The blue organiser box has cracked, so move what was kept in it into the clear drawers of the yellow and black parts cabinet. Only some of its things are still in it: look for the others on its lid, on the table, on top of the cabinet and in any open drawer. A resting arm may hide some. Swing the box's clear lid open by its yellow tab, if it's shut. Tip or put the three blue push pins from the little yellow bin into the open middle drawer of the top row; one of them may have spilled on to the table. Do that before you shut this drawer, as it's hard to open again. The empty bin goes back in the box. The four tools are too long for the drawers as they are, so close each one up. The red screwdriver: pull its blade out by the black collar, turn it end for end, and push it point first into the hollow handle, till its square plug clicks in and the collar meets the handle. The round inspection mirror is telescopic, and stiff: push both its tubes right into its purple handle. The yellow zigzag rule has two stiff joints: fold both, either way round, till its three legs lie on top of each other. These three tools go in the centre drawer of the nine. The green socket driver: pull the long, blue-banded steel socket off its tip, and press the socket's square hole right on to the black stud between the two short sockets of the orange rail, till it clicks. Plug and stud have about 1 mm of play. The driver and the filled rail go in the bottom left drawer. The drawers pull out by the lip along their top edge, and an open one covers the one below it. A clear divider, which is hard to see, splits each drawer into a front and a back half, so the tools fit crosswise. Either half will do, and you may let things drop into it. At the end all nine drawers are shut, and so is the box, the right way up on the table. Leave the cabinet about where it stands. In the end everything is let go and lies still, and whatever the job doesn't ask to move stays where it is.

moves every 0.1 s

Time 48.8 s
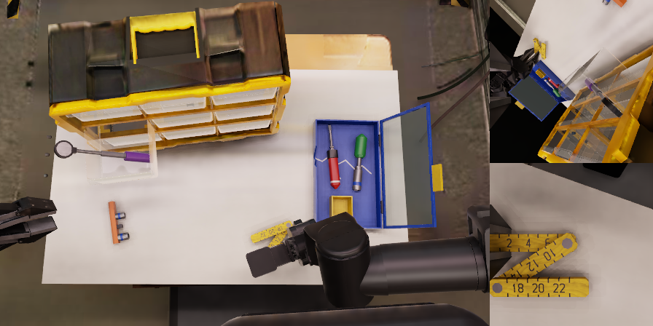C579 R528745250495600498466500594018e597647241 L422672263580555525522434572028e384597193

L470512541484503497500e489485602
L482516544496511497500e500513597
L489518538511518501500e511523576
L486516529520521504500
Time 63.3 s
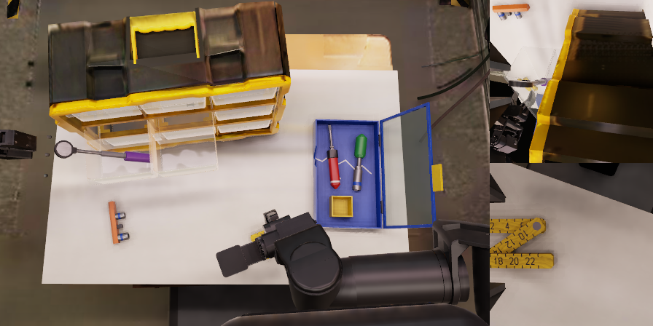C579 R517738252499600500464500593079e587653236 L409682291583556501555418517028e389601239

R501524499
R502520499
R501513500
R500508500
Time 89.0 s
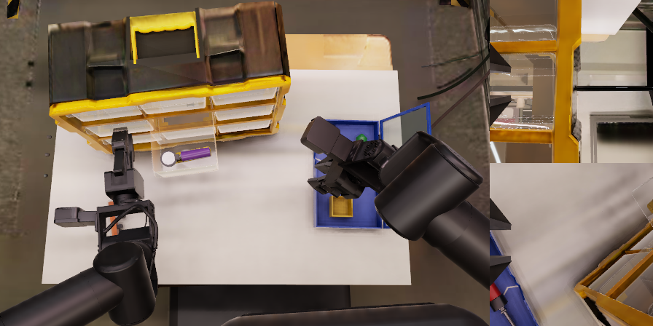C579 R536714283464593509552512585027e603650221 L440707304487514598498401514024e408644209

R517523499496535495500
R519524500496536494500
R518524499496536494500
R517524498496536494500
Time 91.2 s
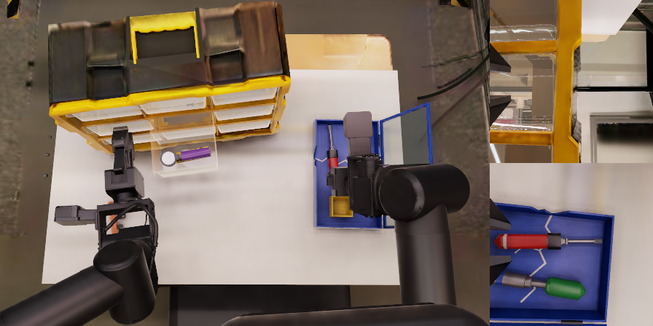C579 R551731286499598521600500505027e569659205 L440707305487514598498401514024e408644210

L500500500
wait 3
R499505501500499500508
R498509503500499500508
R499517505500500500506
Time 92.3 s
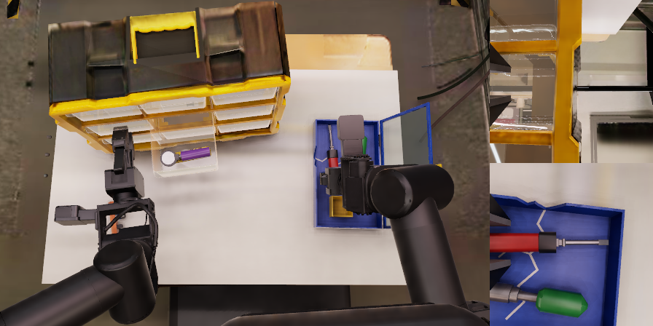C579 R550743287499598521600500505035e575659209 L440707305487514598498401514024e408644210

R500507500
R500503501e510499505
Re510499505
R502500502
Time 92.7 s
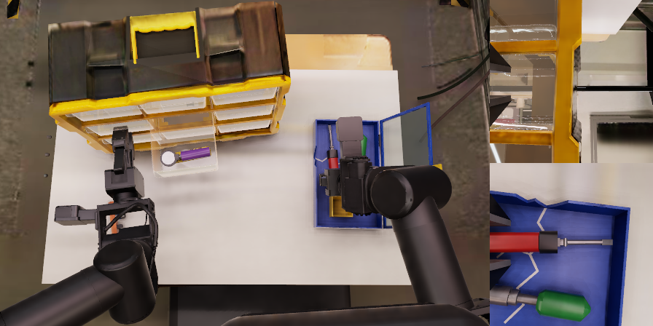C579 R550744287499598521600500506035e578659210 L440707305487514598498401514024e408644210

hold
hold
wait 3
R500500500499500500464
R500500500499500500464
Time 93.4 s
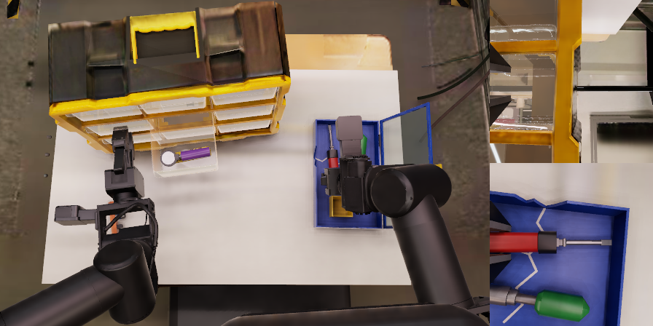C579 R550744288499598521600500506022e578659210 L440707305487514598498401514024e408644210

R500499501500500501476
R500500500500500500481
R501500500500500500481
R501500499500500500481
hold
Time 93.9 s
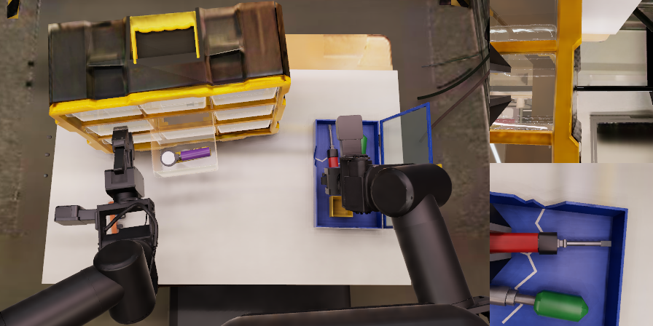C579 R550744288499598521600500506020e578659210 L440707305487514598498401514024e408644210

hold
hold
hold
R500493500 L501500494500500500514
R500487500 L502500487500500500514
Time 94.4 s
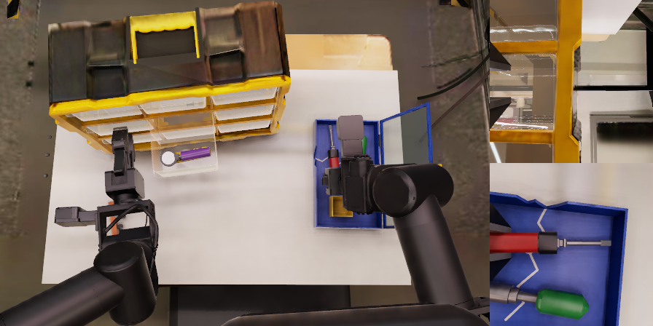C579 R551742287499598520600500506020e578659210 L441707304487514598498401514031e408643208

R499473501 L504499471500502500510
R498462501e501500498 L504497459500505500500
R494458493502501506490e507498486 L508494446500518501500
R494461482503500510490 L512491441501530502500
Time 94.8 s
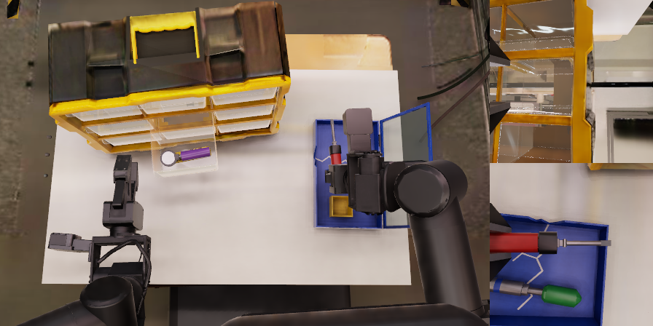C579 R548727285493597522600506506020e580658205 L445704287505511599500401511037e401636203

R489466465503501517490 L511491439500534504500e463453491
R484468456504502523490 L514491440500533503500e472458495
R484470449504502524490e542474439 L520493449498531504500
R484470448503501523490e546465440 L526494458497530506500
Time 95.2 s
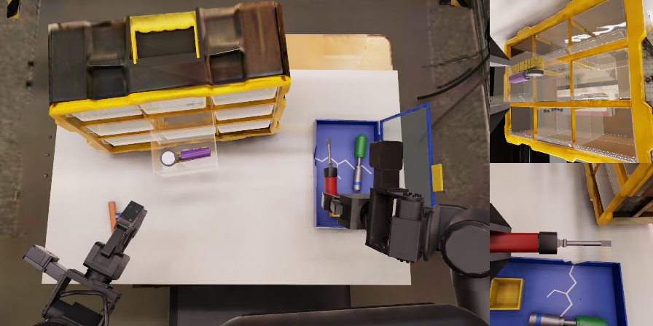C579 R541713269461588528592539505020e589652185 L453700265549513586511401509037e390620202

R483474449501499522490 L536494473495527508500
R480476453499500522490 L544494483494525511500
R480484463495500518490 L553492495494523512500
R479490471492499516490 L557493501493521513500
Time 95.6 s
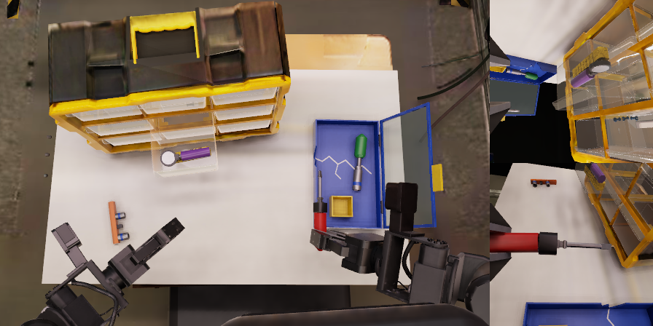C579 R532704253437573525576565504020e597641170 L473700259572532561531406513037e387615206

R484494484494499511490 L560492505493520513500
R491498490496499506490 L561491506494521513500
R495499495498499503490 L563490508494521512500
R498500498 L563489509494521512500e519534518
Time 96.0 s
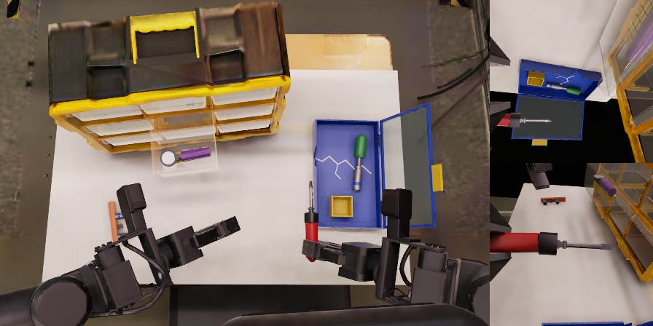C579 R529703249431569520571571501020e597641170 L497699258578555531554417512037e390621213

L561489509495520511500e527541522
L558489511495518510500
L548492510496515509500
L540492509498513507500
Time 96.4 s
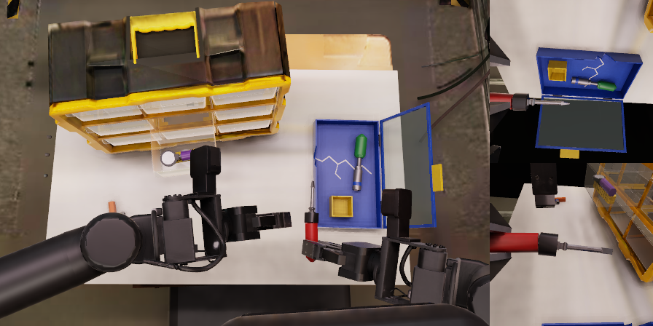C579 R529703249430569520571571501020e597641170 L518697260573568507568427504037e402635224

L525496505498509505500
L517496504499505503500
L506500503500502502500
Re504499501 L503499501
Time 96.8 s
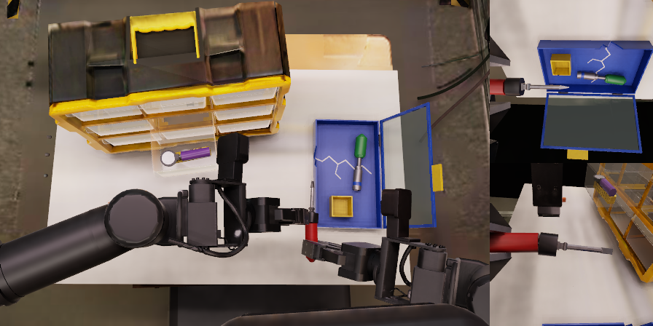C579 R528702249430569520570571501020e597641170 L524696262571571501571429501037e408639230

Re505499501
hold
hold
hold
L506504501
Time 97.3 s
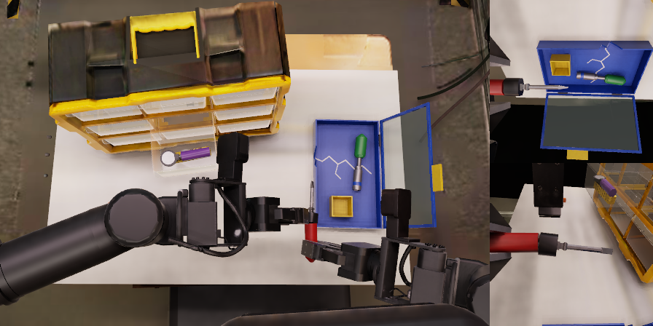C579 R529702249430569520570571501020e598641170 L524696262571571501571429501037e409640230

L512507502499501501500
L518512502
L520514502
L514512500
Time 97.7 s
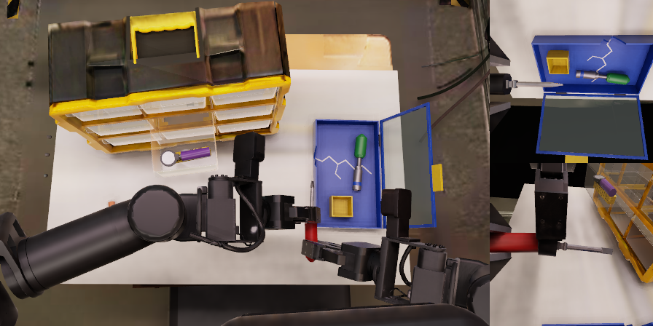C579 R529702249430569520570571501020e598641170 L530701262570571499571430501037e414644232

L509508500
L504504501
L502501501
hold
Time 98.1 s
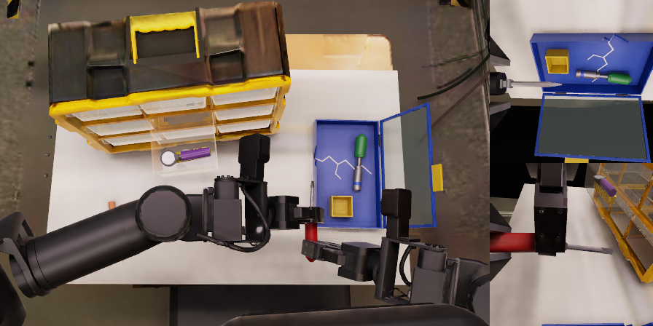C579 R529702249430569520570571501020e598641170 L532702262570571499571430501037e416645233

hold
hold
L500499500500500500463
L500500500500500500463
L500500500500500500474
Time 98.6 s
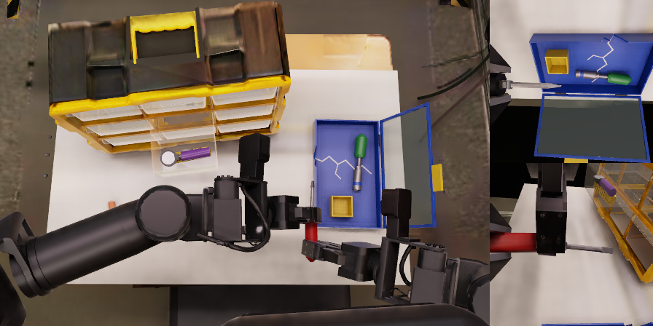C579 R529703249430569520571571501020e599641170 L532702263570571499571430501023e416645233

L500499500500500499477
L500499500500500499477
L500500500500500500477
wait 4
L500500504
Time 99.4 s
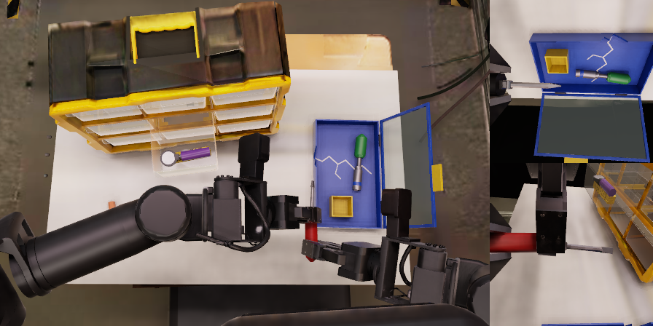C579 R529702249430569520571571501020e599641170 L532702263570571499571430501023e416645233

L501500507
L501499515504503500490
L501499521507506499490
L500499519520519499490
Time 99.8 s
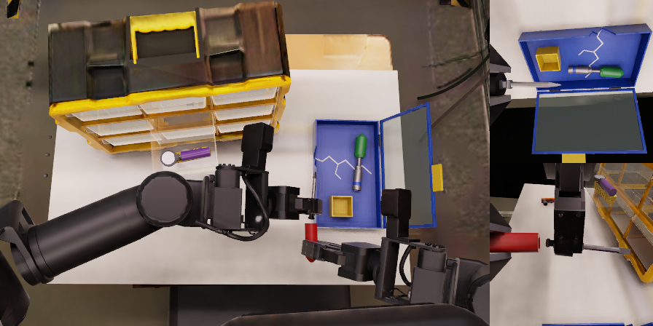C579 R529703249430569520571571501020e599641170 L532702267571570499570430487023e417643237

L499501515532531500490
L499501513537537500490
L500500513538538500490
L500499511538538500490e502486521
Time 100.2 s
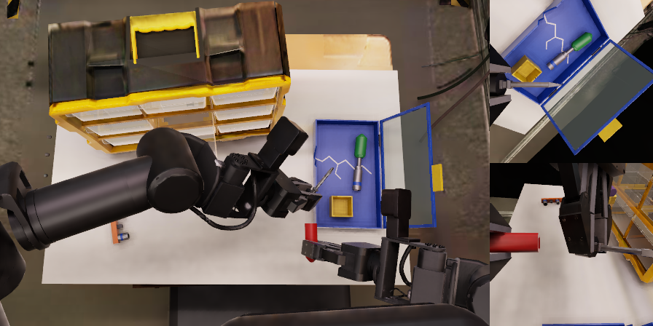C579 R529703249430569520571571501020e599641170 L532702273571571500545455423023e418637248

L501499509538538499490e500486518
L500500507538538500490
L498501506538539500490
L497501507537539500490
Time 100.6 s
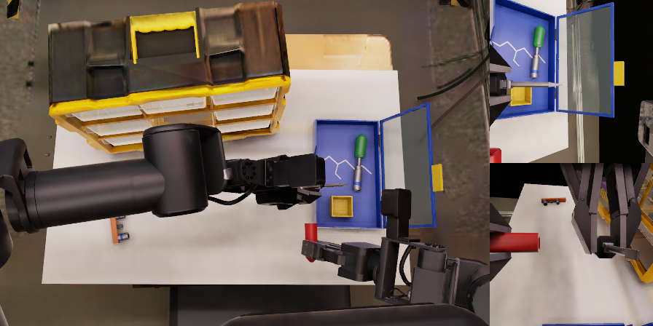C579 R529703249430569520571571501020e599641170 L533701277572570500492508401023e418630256

L496504508537538501490
L496504508538537501490
L498503507538538500490
L497503508537537500490
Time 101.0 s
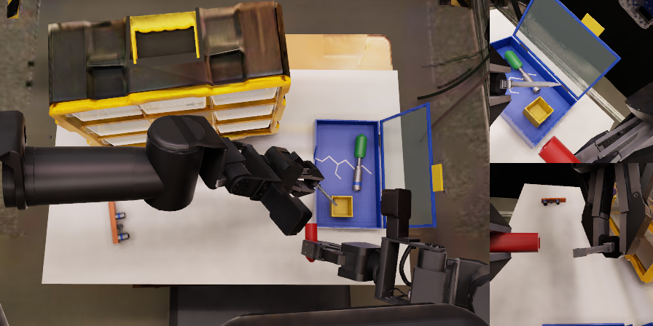C579 R529703249430569520571571501020e599641170 L533701279571570500445556438023e419623263

L496503509536536501490e509484516
L497502508530530500490e509487513
L499502507524524500490
L499502505516516500490
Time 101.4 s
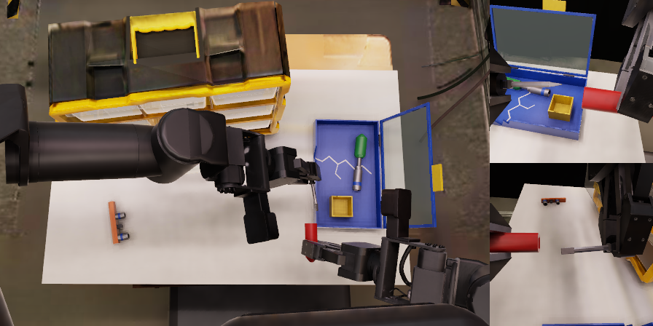C579 R529703249430569520571571501020e599641170 L532702282571571499430570491023e422618269

L499500504510510500490
L499501503505504500490
L500500501
hold
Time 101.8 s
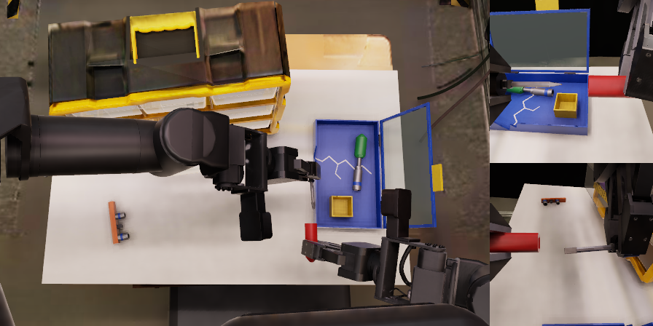C579 R529703249430569520571571501020e599641170 L532702283571571500429571499023e423616270

hold
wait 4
L499500499499501500490
L499500497499502500490
L499499495498503500490
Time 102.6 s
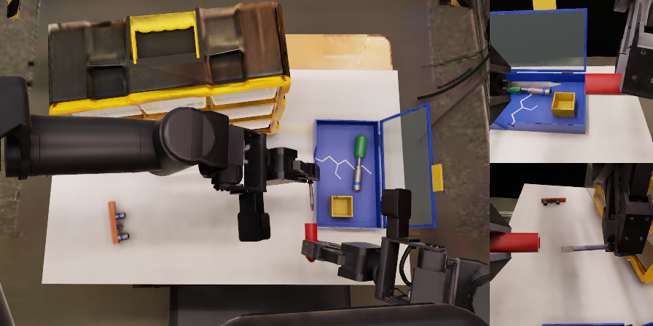C579 R529703249430569520571571501020e599641170 L532702281571571498429571500023e423616270

L499498491497505500490
L500498493497504500490
L500499496498503500490
L500499498
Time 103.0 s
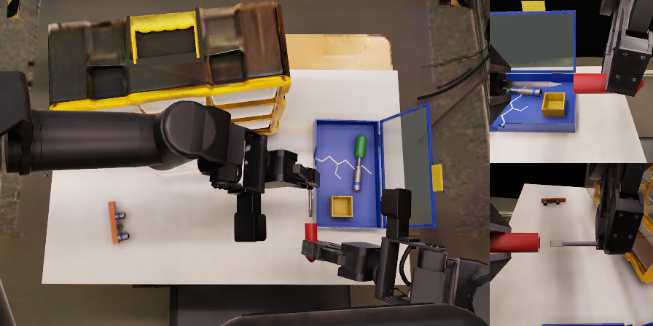C579 R529703249430569520571571501020e599641170 L532702279571570492429571501023e424615271

hold
hold
hold
hold
hold
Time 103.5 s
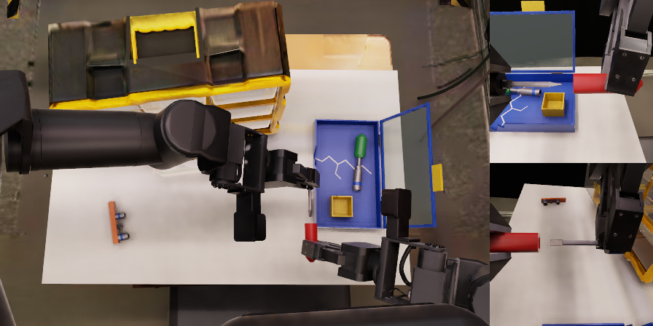C579 R529703249430569520571571501020e599641170 L532701279571570492429571501023e424615271

hold
L501500498
L501500497
L500500493
L499501489
L498502485
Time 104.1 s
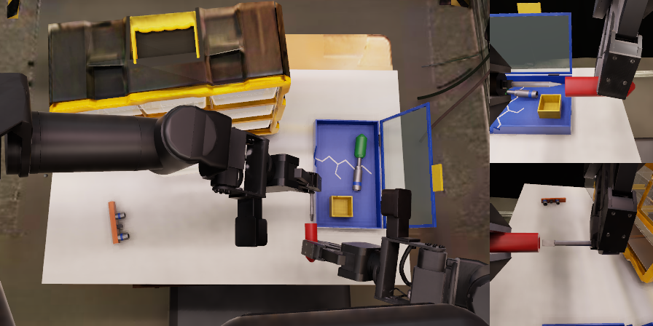C579 R529703249430569520571571501020e599641170 L532701276571570492430571502023e423615270

L498502483
L498502479
L498502475
L498501475
